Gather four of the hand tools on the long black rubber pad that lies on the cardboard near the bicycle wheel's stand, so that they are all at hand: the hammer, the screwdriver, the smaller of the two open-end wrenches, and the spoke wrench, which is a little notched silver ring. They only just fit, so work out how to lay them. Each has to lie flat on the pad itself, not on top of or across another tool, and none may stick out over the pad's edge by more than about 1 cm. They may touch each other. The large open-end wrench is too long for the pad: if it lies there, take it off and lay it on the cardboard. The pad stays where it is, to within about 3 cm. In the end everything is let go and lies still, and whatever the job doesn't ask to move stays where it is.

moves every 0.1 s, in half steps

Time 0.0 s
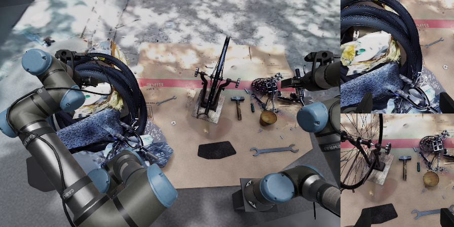C560 R622664380500587549600501497088 L399667389501589546600500497088

L511522515497504499488
L522546527496508500488
L539582549491516500477
L548600560489518501487
L555616570487522501476
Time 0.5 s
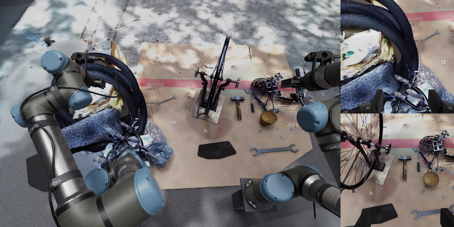C560 R622664380500587549600501497088 L406681398505591541599500487063

L557618569488520502487
L558620571486522503489
L558620571486522503500
L556620572486522503500
L555620570488522502500
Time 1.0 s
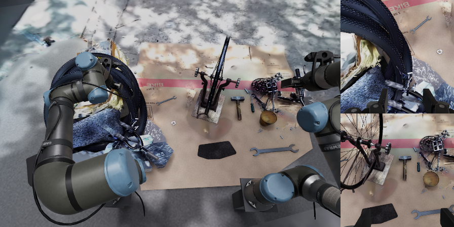C560 R622664380500587549600501497088 L419709414509595530595500470050

L557620569489522504500
L557618569489522504500
L556618572488522507500
L554616573487522505500
L556618572488522507500
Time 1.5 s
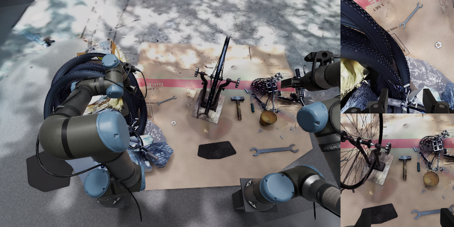C560 R622664380500587549600501497088 L432736431510598519589500454050

L556618572490522506500
L556620572490522506500
L556618572490522506500
L556618572489522509500
L556618572489522509500
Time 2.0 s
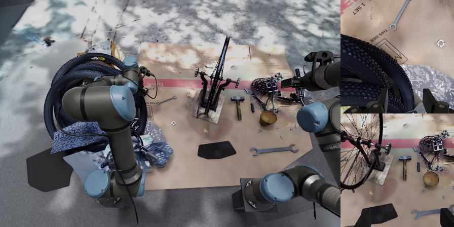C560 R622664380500587549600501497088 L445763447507599509579500439050

L556620572489522509500
L555620570491522508500
L557620569491522509500
L555620570491522509500
L557620569490522510500
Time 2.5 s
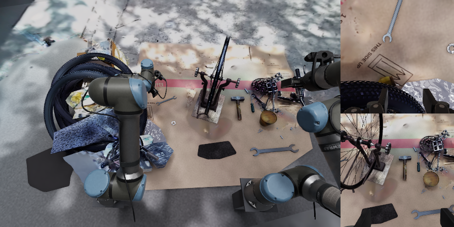C560 R622664380500587549600501497088 L458790464500600501567500426050

L555622570490522510500
L555622570491522509500
L555622570491522509500
L554620568492522511500
L557620569492522511500
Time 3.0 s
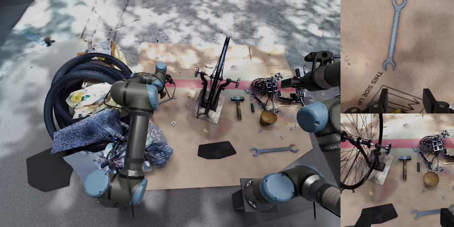C560 R622664380500587549600501497088 L469815479493600495555500416050

L553618566492522511500
L552616565492522511500
L542594550496518509500
L532574537497514506500
L514538517497506504500
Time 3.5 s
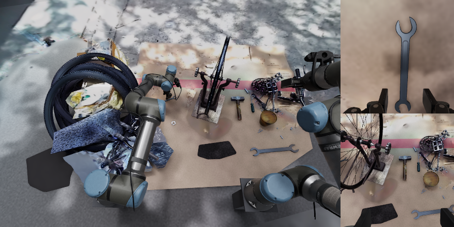C560 R622664380500587549600501497088 L480838493484598493541500409050

L506518506
L500504496
hold
hold
hold
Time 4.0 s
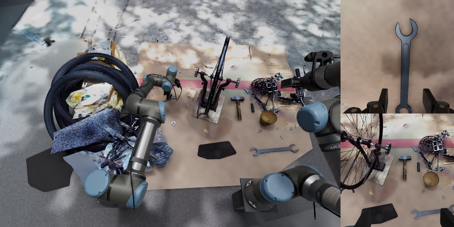C560 R622664380500587549600501497088 L481840493484598492540500409050

hold
L501526497
L503554494
L503566494
L502558495
L499538498
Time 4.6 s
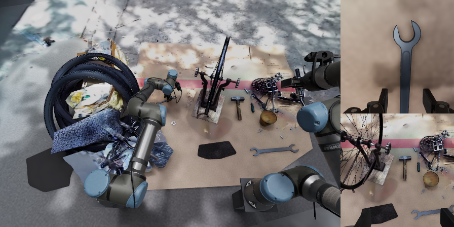C560 R622664380500587549600501497088 L481848493484598493540500409050

L498526497
L499512498
L499508498
L499504498500500500460
L498504497500500500460
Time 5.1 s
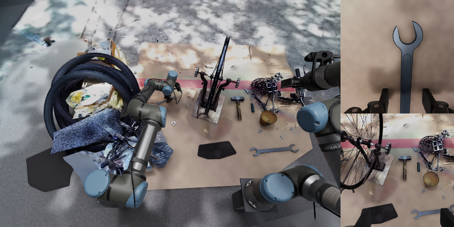C560 R622664380500587549600501497088 L481851493484598493540500409049

L498504497500500500460
L499500498500500500467
L499502498500500500482
L499502498500500500485
L499502498500500500485
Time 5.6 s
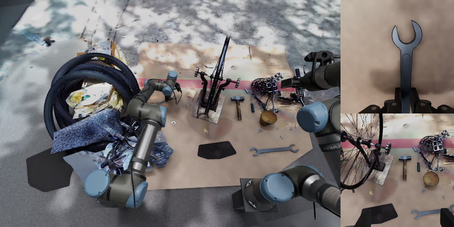C560 R622664380500587549600501497088 L481851493483598493540500409015

L499502498500500500485
L501472497
L501442497
L516406468496480497490
L530394439495462496490
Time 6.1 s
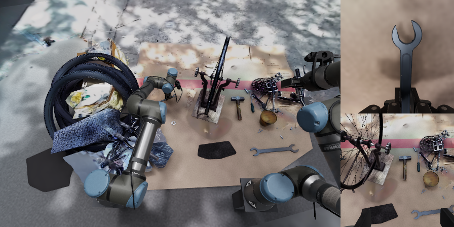C560 R622664380500587549600501497088 L482841489485598490547498412015

L549420395494438494490
L557454376493428492490
L564484361492420491490
L563490364494420490490
L563494364496418489490
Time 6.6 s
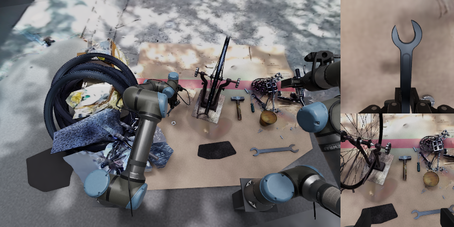C560 R622664380500587549600501497088 L494833462498598480584491447015

L563494364496418489490
L565494363498418488490
L566496364500420488490
L568496368503420489490
L568496372501420490490
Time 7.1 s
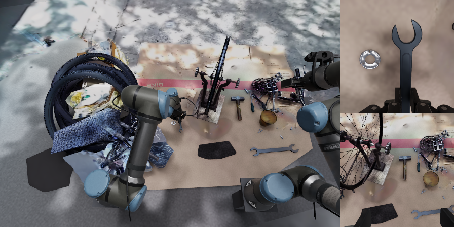C560 R622664380500587549600501497088 L511833427521597487597481516015

L574496378502418492490
L577496384502418495490
L586498392502418499490
L589498397500418500490
L598502409497420504490
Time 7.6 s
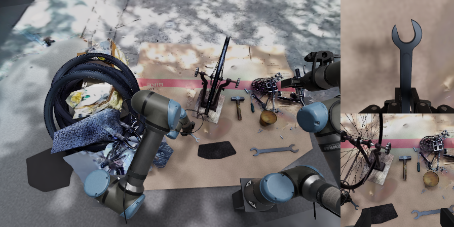C560 R622664380500587549600501497088 L528832404527596503571478567015

L601506414493420504490
L610508431490420506490
L616506442487420505490
L625508457481422504490
L629510469476426502490
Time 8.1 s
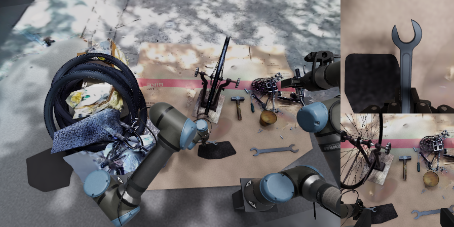C560 R622664380500587549600501497088 L557834388518598508510490599015

L608510488477442499490
L585508496480458497490
L541506500490480499490
L517502497497492499490
hold
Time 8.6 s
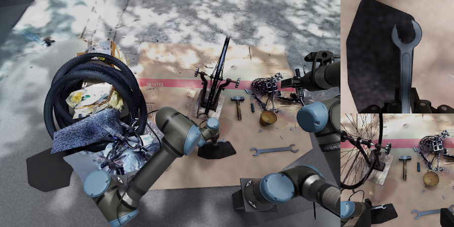C560 R622664380500587549600501497088 L571835387518598502486500599015

hold
hold
hold
L502522499
L503544498
L503568496
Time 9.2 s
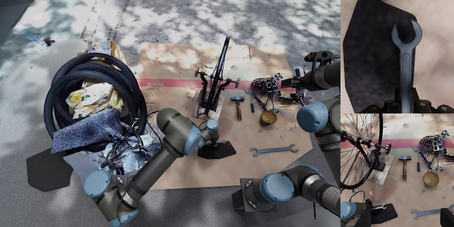C560 R622664380500587549600501497088 L571840387518598503486500599015

L501572497
L499558498
L500542500
L500524500
L500518500
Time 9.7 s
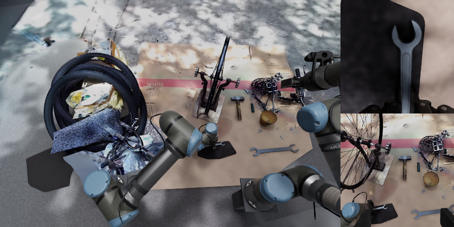C560 R622664380500587549600501497088 L571850387518598503486500599015

L499508498500498500514
L499504498500498500508
L500502500500498500508
hold
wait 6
L498474501
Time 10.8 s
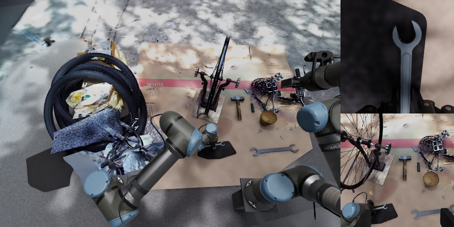C560 R622664380500587549600501497088 L571850387518598503485500599023

L496446500
L468414513504486495500
L442404528509472491500
L403430548515454485511
L385460557520446482511
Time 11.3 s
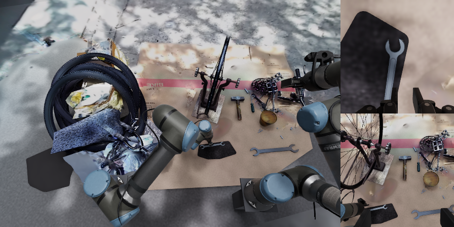C560 R622664380500587549600501497088 L562835390522597510470497595024

L371490565518450488521
L373494569514460492511
L376498577504478500521
L377496580500490504512
L385496585491508512511
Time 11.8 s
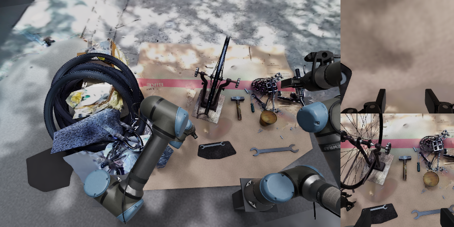C560 R622664380500587549600501497088 L529835408520595524445491583056

L387494589485516515500
L391494596480528518500
L392492597478534522500
L399502593480538525500
L402512591482536526500
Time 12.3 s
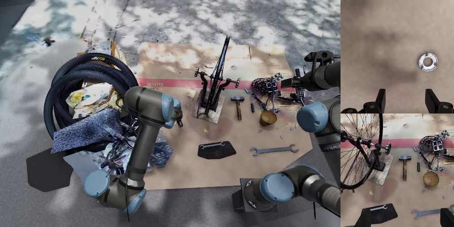C560 R622664380500587549600501497088 L505835429507600505468497595056

L430530564489526518500
L454542540492516511500
L482530512496506505500
L491512508
hold
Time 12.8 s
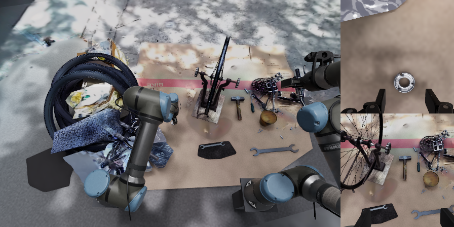C560 R622664380500587549600501497088 L497841436500600500477500597056

hold
hold
L501528502
L501556502
L500562500
L500548500
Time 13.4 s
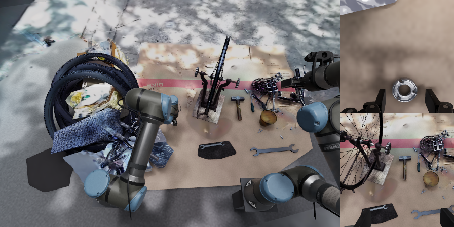C560 R622664380500587549600501497088 L497848436500600500477500597056

L500528500
L500520500
L501508497
L500504500
L500502500500500500460
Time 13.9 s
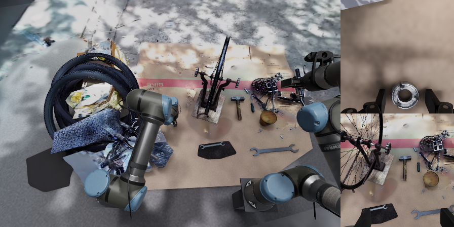C560 R622664380500587549600501497088 L497852436500600500477500597056

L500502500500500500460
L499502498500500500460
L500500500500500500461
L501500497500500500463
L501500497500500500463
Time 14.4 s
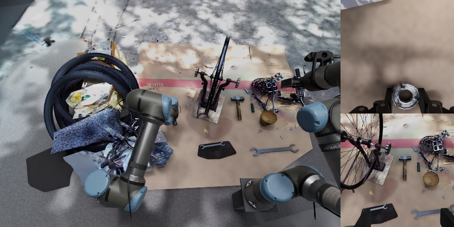C560 R622664380500587549600501497088 L497852437500600500477500597037

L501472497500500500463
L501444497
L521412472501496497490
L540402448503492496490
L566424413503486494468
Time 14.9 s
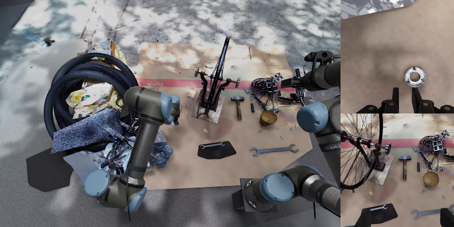C560 R622664380500587549600501497088 L501838429501600500474500597015

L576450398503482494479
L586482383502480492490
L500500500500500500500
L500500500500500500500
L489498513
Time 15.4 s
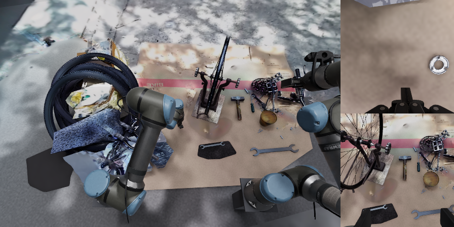C560 R622664380500587549600501497088 L507835421503600501469500595000

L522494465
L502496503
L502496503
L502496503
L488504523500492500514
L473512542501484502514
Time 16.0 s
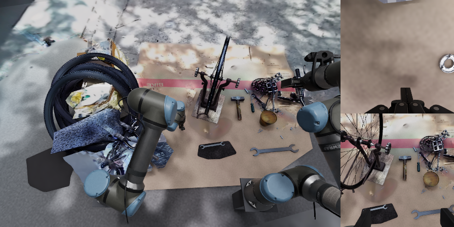C560 R622664380500587549600501497088 L509835419504600501464500593007

L453526568499472503537
L443536578498468505525
L443540578497468504539
L450540567497472504526
L470550540499482503517
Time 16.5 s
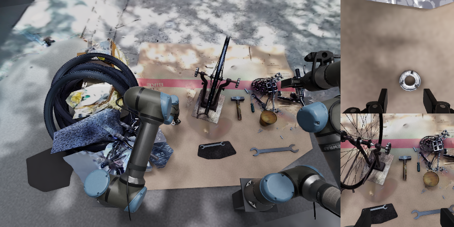C560 R622664380500587549600501497088 L498841434501600501445500584051

L484562520499490503505
L497552502
L498534501
L499518498
L499516498
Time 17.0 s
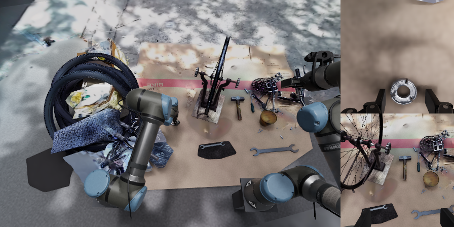C560 R622664380500587549600501497088 L496851436500600501442499581056

L499510498
L500506500
L500502500500500500460
L499502498500500500460
L499502498500500500460
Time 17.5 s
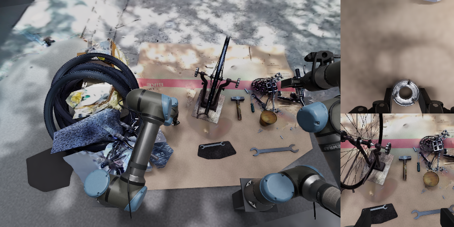C560 R622664380500587549600501497088 L496851436500600501442499581038

L499502498500500500461
L499502498498500501464
L499502498498500501464
L499474498500500500464
L501448497
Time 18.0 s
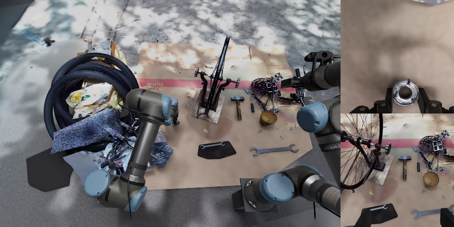C560 R622664380500587549600501497088 L496850436500600500442499581036

L522416474
L542404449503500496490
L567424412504500495490
L579450399506500494490
L588482387507500496490
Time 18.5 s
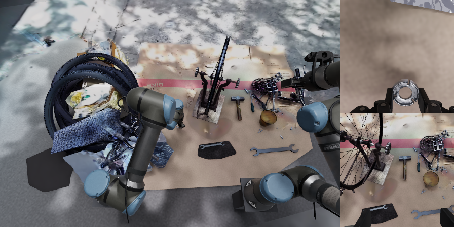C560 R622664380500587549600501497088 L506835422502600502442499581036

L588490387509500495490
L588498387507498496490
L590498386505496497490
L593500388502492499490
L596500389500488500490
